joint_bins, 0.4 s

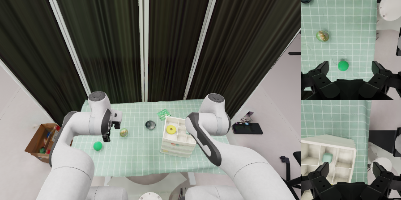R joints 0 -40 0 -154 1 113 44, 329 -246 304, -2 2 -100, -100 -1 2, 85. L joints 1 -41 0 -153 1 113 45, 335 256 318, 2 2 -100, -100 -1 -2, 85. Camera -112 49 1133, 65 -3 -76, -1 -100 2

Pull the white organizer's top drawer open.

139 137 152 136 108 103 122 255 128 128 128 128 128 128 128 255
